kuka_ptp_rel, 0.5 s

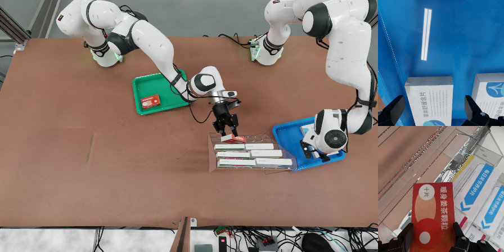R joints 59 68 -3 -50 -100 142 -7, 591 217 170, 91 32 -24, 0 61 79, 60. L joints 0 38 10 -102 26 135 67, 623 707 43, -11 40 -91, -98 -20 3, 88. Camera 848 28 1052, -34 -1 -94, 0 100 -1

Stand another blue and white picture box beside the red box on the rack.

R: PTP_REL {A1 0.05, A2 1.94, A3 -0.15, A4 1.63, A5 -0.22, A6 -0.05, A7 0.52}
R: GRIP(19.5)
L: PTP_REL {A1 0.15, A2 0.94, A3 0.03, A4 0.22, A5 0.46, A6 0.72, A7 -0.40}
L: GRIP(87.6)
